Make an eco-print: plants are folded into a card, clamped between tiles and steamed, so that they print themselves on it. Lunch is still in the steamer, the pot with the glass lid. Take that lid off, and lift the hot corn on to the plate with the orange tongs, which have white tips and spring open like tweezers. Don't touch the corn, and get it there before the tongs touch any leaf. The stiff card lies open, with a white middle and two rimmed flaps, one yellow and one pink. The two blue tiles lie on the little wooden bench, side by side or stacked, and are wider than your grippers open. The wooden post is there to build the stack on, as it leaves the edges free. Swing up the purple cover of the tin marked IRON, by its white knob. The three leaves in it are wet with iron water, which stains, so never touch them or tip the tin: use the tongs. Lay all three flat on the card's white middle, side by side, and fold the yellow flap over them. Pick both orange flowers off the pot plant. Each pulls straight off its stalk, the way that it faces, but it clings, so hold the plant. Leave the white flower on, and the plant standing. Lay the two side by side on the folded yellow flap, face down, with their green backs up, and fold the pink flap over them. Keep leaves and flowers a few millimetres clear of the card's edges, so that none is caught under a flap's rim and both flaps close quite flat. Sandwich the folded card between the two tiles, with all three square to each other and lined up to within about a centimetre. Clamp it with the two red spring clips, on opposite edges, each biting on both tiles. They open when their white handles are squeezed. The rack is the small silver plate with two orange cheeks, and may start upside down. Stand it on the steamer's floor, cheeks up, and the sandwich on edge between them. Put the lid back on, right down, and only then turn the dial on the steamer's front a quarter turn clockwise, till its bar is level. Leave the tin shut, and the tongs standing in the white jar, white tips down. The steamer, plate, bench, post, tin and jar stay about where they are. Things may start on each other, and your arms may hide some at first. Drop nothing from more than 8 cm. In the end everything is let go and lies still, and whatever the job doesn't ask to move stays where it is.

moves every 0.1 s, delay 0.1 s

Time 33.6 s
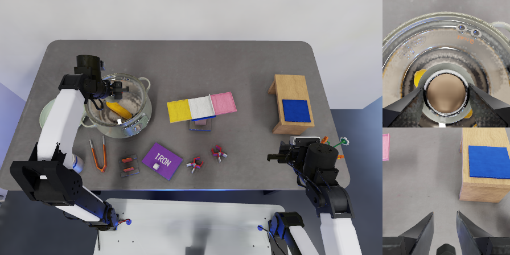C566 R576664311499564576600500501024 L426669362500587550600500501046

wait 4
L500495500
L500490500
L500486500
L500483501
L497473502503500500490
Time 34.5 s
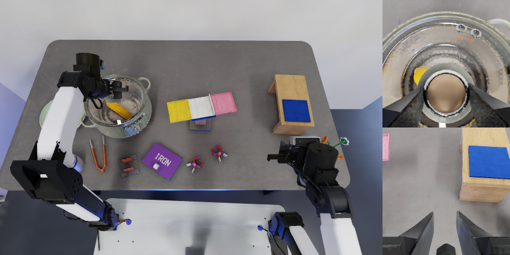C566 R576664311499564576600500501024 L426668360501589546600499501046

L494463503504499500490
L471468493503493500490
L449480481502487499490
L433490473499482499490
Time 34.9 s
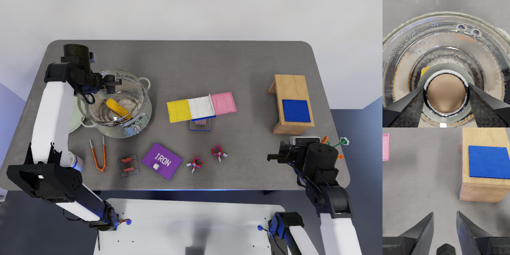C566 R576664311499564576600500501024 L420660359501589546600496506046

L432492473500482499490
L436494475502482499490
L438495475502483499490
L438496475502482500490
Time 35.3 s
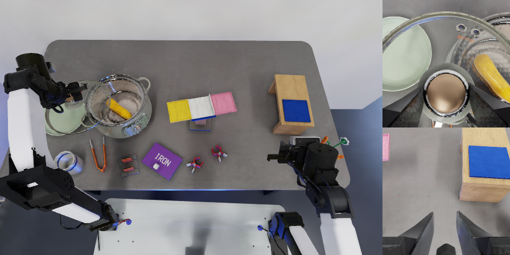C566 R576664311499564576600500501024 L393661348491591540595495532046

L436497476502480500490
L435499476502478501490
L435499476502477503490
L434501475502474506490
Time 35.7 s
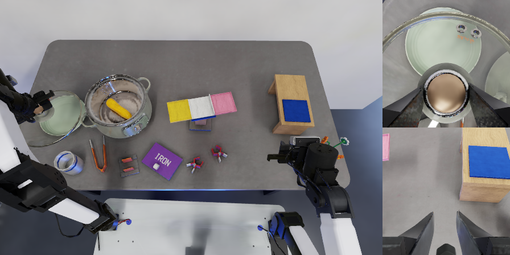C566 R576664311499564576600500501024 L365664336481592533580495560046

L433501476501472509490
L437508470501473511490
L443514465502475511490
L458524457503482509490
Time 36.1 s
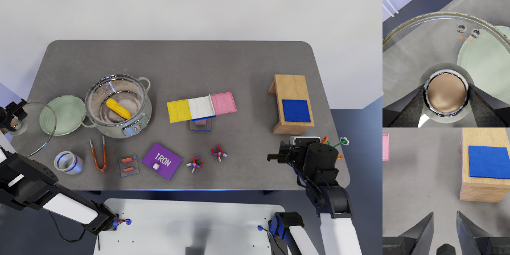C566 R576664311499564576600500501024 L345670326467592524559500581046

L469529454504489508490
L480532454504495508490
L485532458505499508490
L487528473505501508490
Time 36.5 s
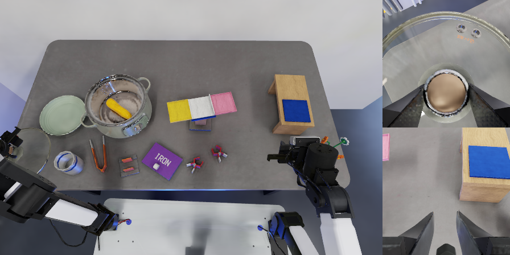C566 R576664311499564576600500501024 L337688306463591519545500589046

L487524486505501508490
L487516499504501508490
L488512505504501507490
L489506505503501507490
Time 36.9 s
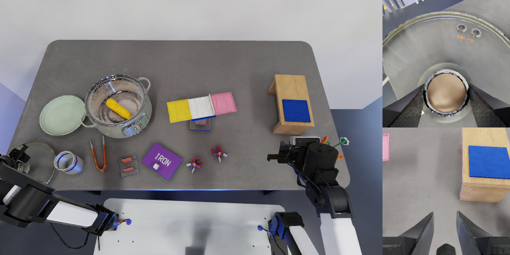C566 R576664311499564576600500501024 L336701298460589521545499589046

L492504504502501505490
L495501503501501503525
L496500502501500502525
L499500501500500501518
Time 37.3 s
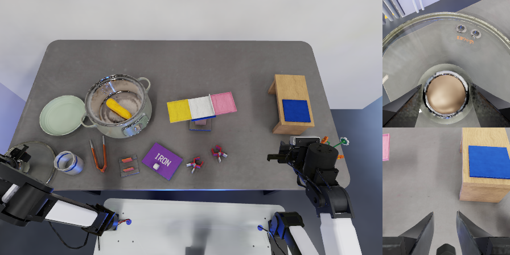C566 R576664311499564576600500501024 L334702300456587523546499589059

hold
hold
hold
hold
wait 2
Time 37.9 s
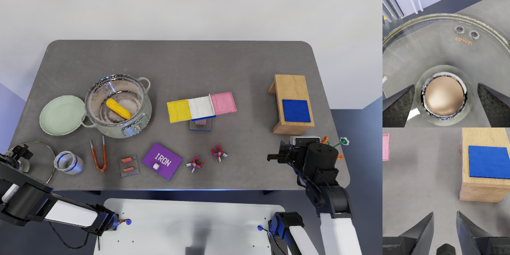C566 R576664311499564576600500501024 L334702300456587523546499589069

hold
hold
L506487497
L512474494
L516466492
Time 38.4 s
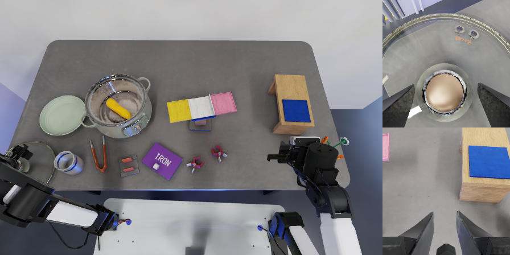C566 R576664311499564576600500501024 L335699299456587523546499589069

L517467491
L525468490499501498496
L533468491498503497500
L548483496496509495500
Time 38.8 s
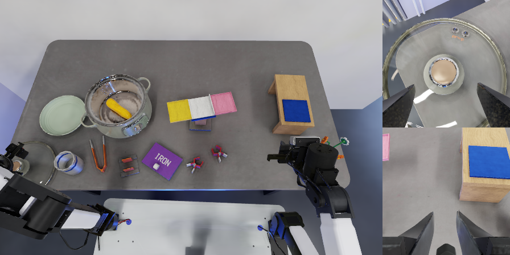C566 R576664311499564576600500501024 L342685296455586524546500589067

L560498500494513494500
L567506503493518495500
L565504504493520497500
L563500507494524500500
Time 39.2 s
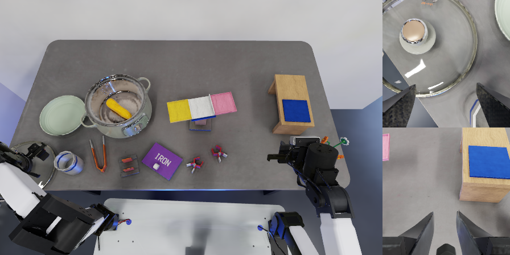C566 R576664311499564576600500501024 L368683297465590526564503576066

L563498509495527502500
L563502509498527501500
L563507508500526499500
L558513506501522496500
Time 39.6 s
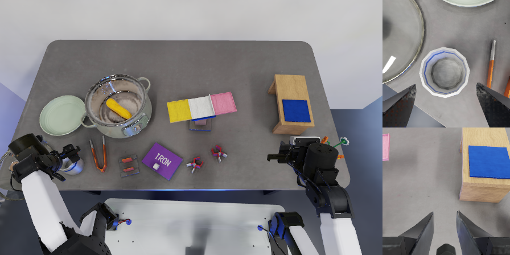C566 R576664311499564576600500501024 L389683300472590534585507552066

L553517506502519494500
L540521505501513494500
L528523507502509495500
L513522508502504497500
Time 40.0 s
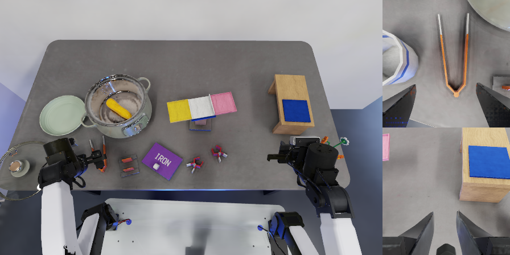C566 R576664311499564576600500501024 L409692301487591539596501529066

L503521508502502498500
L500512507
L500503504
L501498503
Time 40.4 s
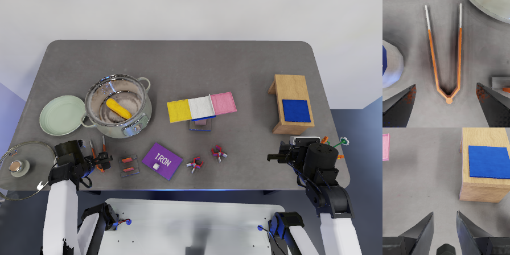C566 R576664311499564576600500501024 L410698303488591540596500528066

L501498501
hold
hold
hold
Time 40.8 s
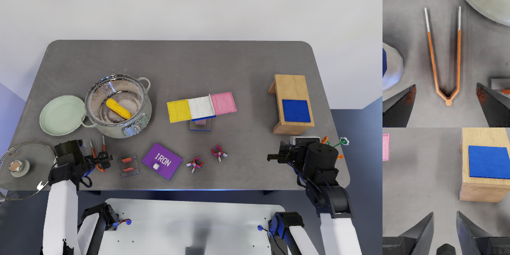C566 R576664311499564576600500501024 L410698303489591540596500528066

hold
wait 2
L501514503500498500500
L501527506500496500500
L500529507500496501500
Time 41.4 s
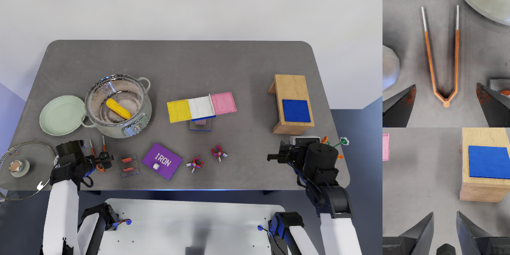C566 R576664311499564576600500501024 L411701304490591540596499528066

L497523509502496502500
L496517508502497502500
L497515506
L497508504501499501464
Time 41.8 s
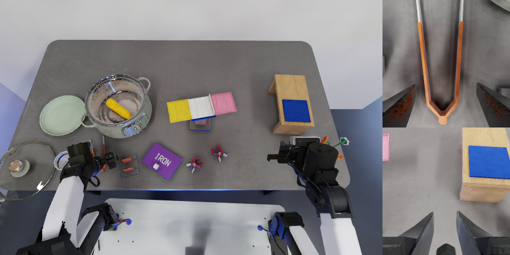C566 R576664311499564576600500501024 L411711306488591540595499532066

L498502503501500501464
L498500501501500501479
hold
hold
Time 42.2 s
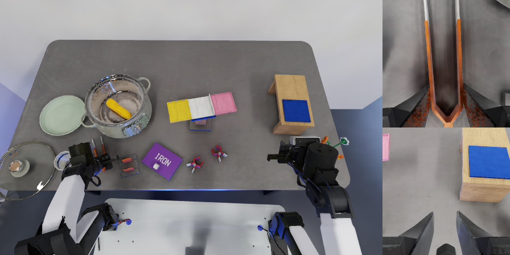C566 R576664311499564576600500501024 L410711306488591540595499532033

hold
hold
hold
hold
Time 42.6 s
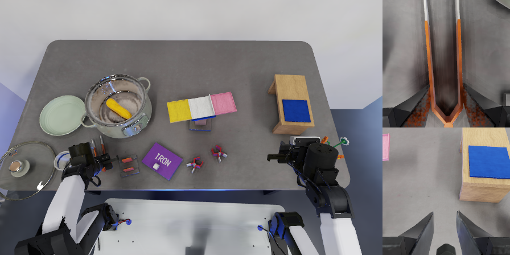C566 R576664311499564576600500501024 L410711306487591540595499532033

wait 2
L500494500
L500488500
L501475496
L503465492498499498500
L517471473494504495500
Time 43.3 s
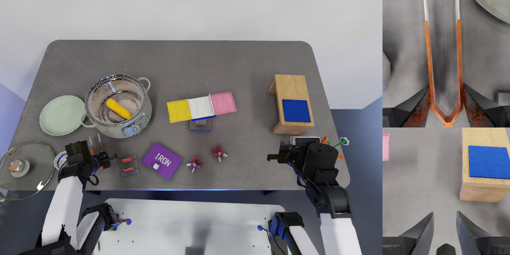C566 R576664311499564576600500501024 L410702306486590542594499533033

L531481454491509492500
L542487459489521493500
L545486474491530495500
L543485486493534497500
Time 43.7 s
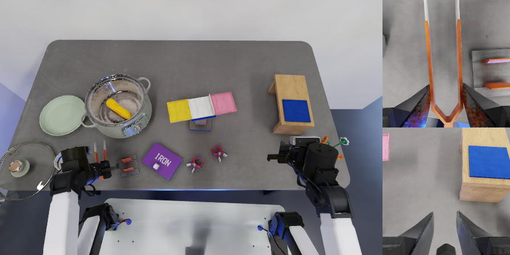C566 R576664311499564576600500501024 L422694294500594535599496511033

L539485489494535498500
L537486492495535499500
L538487493495535499500
L539489495496535499500
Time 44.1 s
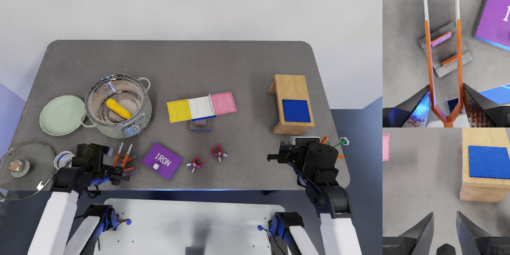C566 R576664311499564576600500501024 L437689291514596525594495467033

L540490496497535499500
L544492498498535499500
L547494499499535498500
L555496502500535498500
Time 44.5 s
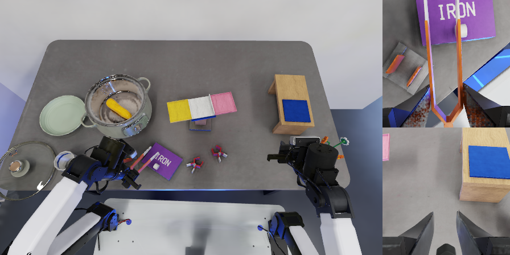C566 R576664311499564576600500501024 L453686290523596514570494428033

L561497505500535497500
L568500507501531496500
L571503508502528496500
L573505510502524495500
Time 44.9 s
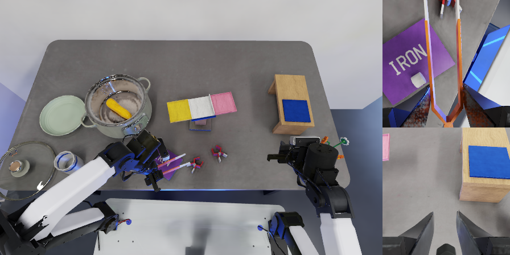C566 R576664311499564576600500501024 L478687292528596503534493406033

L572507511502520495500
L572509511502516495500
L571510511502514495500
L571511512501512495500
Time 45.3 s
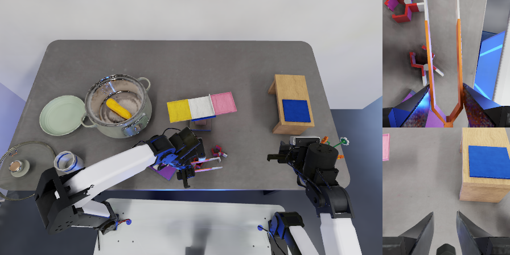C566 R576664311499564576600500501024 L502690295533595500515495401033

L570512511501511495500
L570514510501510495500
L569514510501509495500
L568516510501508496500
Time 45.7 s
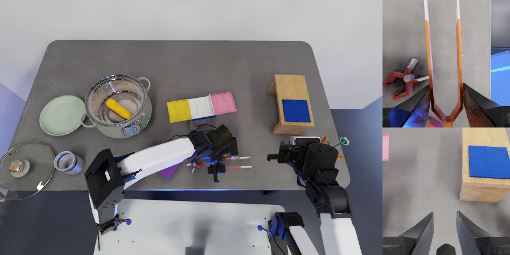C566 R576664311499564576600500501024 L533696301539592498500498400033

L567518510501508496500
L550524506500506498500
L534528501498505499500
L516528499498503500500
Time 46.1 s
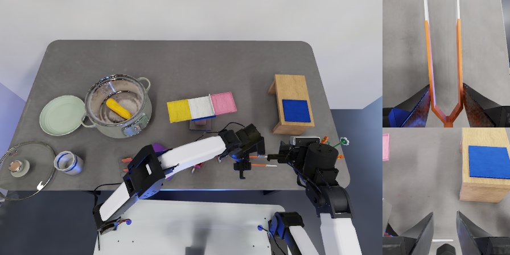C566 R576664311499564576600500501024 L553702304543590498494501400033

L506526498
L502521497
L502517497
L502511497499501500532
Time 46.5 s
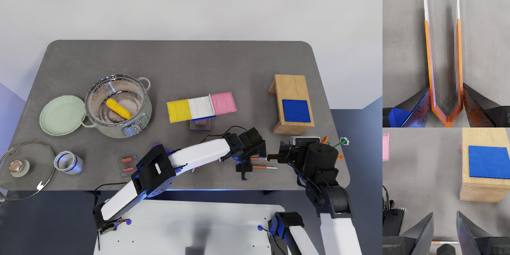C566 R576664311499564576600500501024 L556710304543590497493500400033

L501507497499501500532
L501505497498501501519
L500505496
L499505496
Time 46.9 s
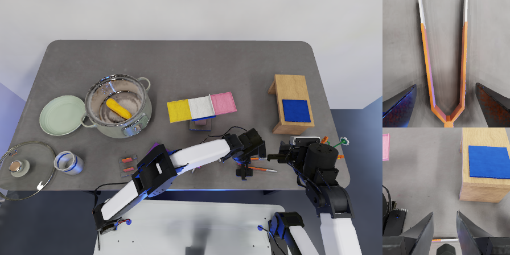C566 R576664311499564576600500501024 L556710305543590498493501400064

L499506496
L499505496
L500502497
hold
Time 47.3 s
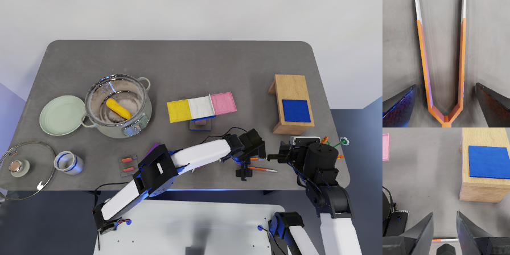C566 R576664311499564576600500501024 L556712304542591496493499400064

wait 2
L498492500
L496483500
L495476500
L495472501
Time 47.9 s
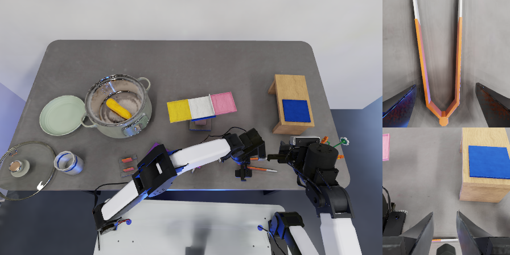C566 R576664311499564576600500501024 L555708303541591495492498400064

L485470503499497499477
L475467505498494499477
L456480511494485499488
L442496514490477499500
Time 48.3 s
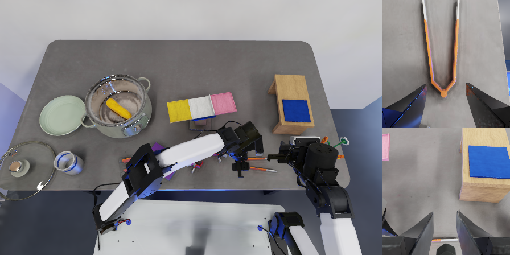C566 R576664311499564576600500501024 L545698305543590495499495400042

L436507517488471499500
L438507518488470498500
L439502513489469499500
L436499509489468502500
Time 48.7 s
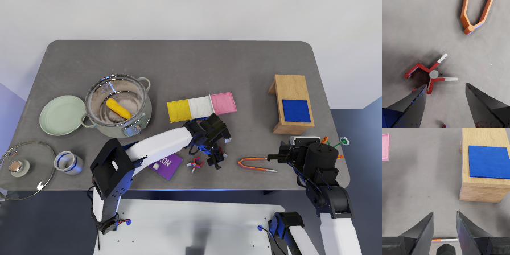C566 R576664311499564576600500501024 L522702311542591496531481407042

L437489499490471510500
L437482490490474516500
L437473481492479521500
L436469476493483524500
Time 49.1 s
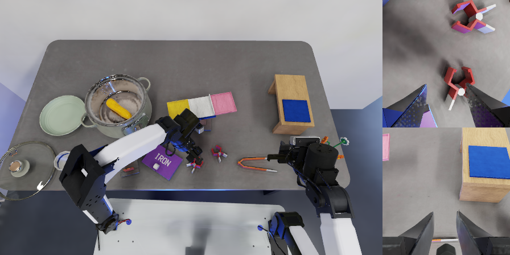C566 R576664311499564576600500501024 L499697310530595497564478426042

L437464476496485522500
L437463477497486520500
L446474481499487516500
L455487484500489512500
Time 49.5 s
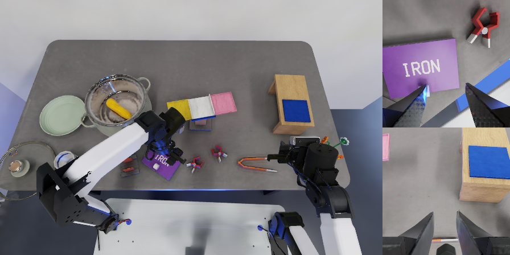C566 R576664311499564576600500501024 L475683302505600496581494441042

L473507491500494507500
L488520498501497504500
L497515502
L498504504503499500500
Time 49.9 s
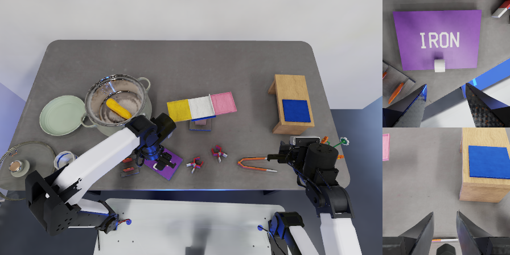C566 R576664311499564576600500501024 L468687299499600494584498445042

L498499503
L497498501
L497498501
L497498501
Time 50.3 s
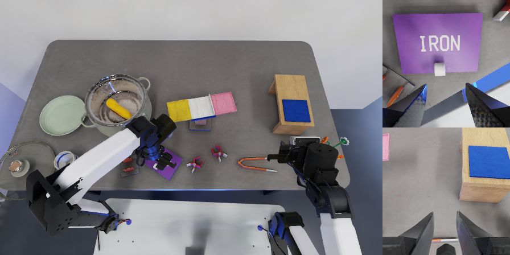C566 R576664311499564576600500501024 L468688300500600495584498446042

L498499501
hold
hold
hold
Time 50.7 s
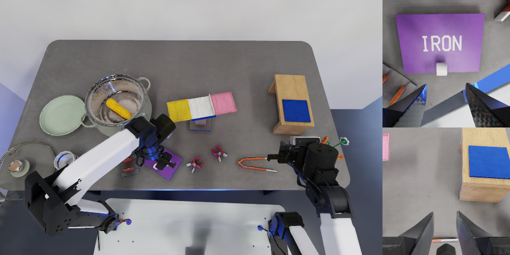C566 R576664311499564576600500501024 L468687300499600496584499446042

L498512500
L498524500
L498530501
L500530502
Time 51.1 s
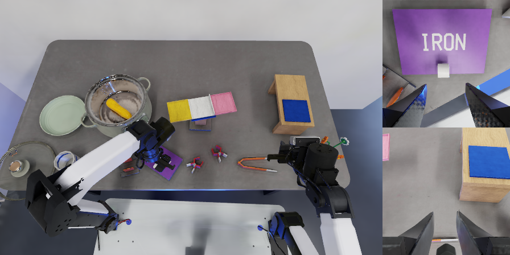C566 R576664311499564576600500501024 L467695299498600496585499447042

L501525503
L501520503
L501516503
L501514502
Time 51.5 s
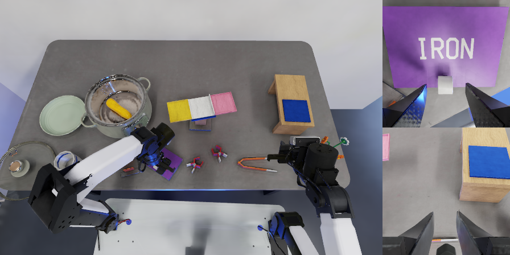C566 R576664311499564576600500501024 L466702299499600496585499447042

L501509501500500500460
L501503501500500500460
L501501501500501500473
L501501501500501500485
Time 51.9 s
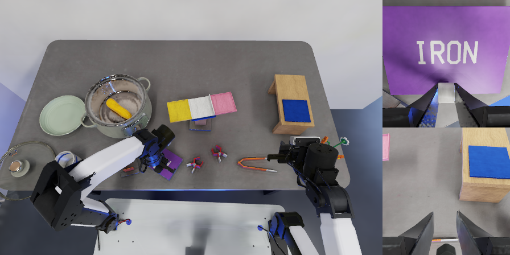C566 R576664311499564576600500501024 L466705300498600496585499447016

L501501501500500500484
L501501501500500500484
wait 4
L502494503
L503487504
L505479508
L507475511
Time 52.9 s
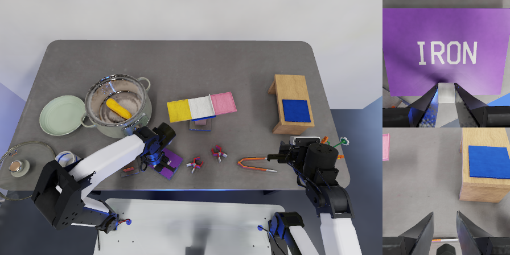C566 R576664311499564576600500501024 L467701301498600496585499447016

L508475514
L509477516
L510481519
L512483521
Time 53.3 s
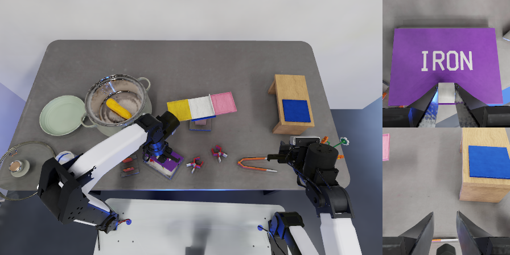C566 R576664311499564576600500501024 L472692308498600496585499447016

L513488523
L514492524
L513497522
L512501521
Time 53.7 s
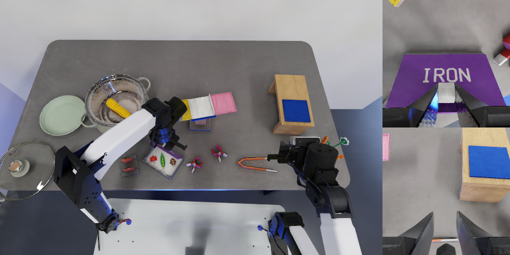C566 R576664311499564576600500501024 L478688318499600498585499447016

L509504516
L506505511
L502503503498500501526
L498502498498500501526
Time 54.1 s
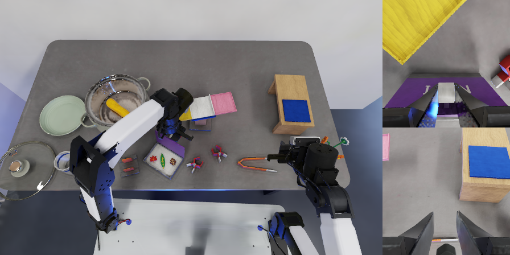C566 R576664311499564576600500501024 L482689324500600499585499447021

L497501496498500501520
L498500497
L498500497
L498500497
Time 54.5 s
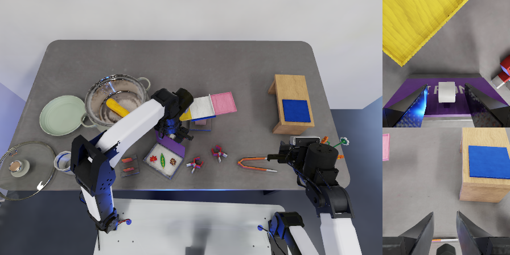C566 R576664311499564576600500501024 L482690324499600498585499447041

L499500498
hold
hold
hold
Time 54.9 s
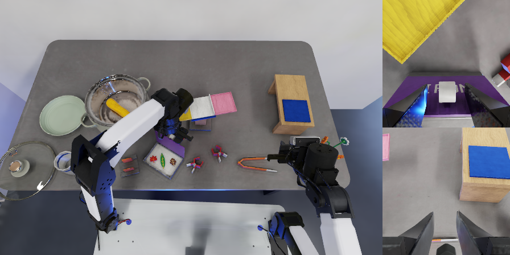C566 R576664311499564576600500501024 L481690323499600497585500447041

hold
L500491500
L500483500
L500478500
L500477499
